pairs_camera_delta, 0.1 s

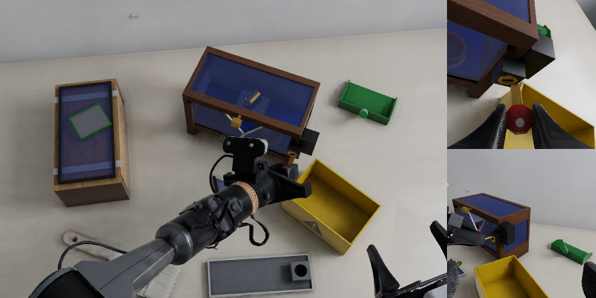R 271 138 749, -34 -79 50, 94 -31 14, 100. L 112 38 900, 60 -30 74, 79 8 -61, 22. Camera 950, 0 -45 -89

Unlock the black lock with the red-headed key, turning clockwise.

L: position x=+0 y=+1 z=+11 rotation rx=-1.0 ry=-1.3 rz=+0.5 grip=-22
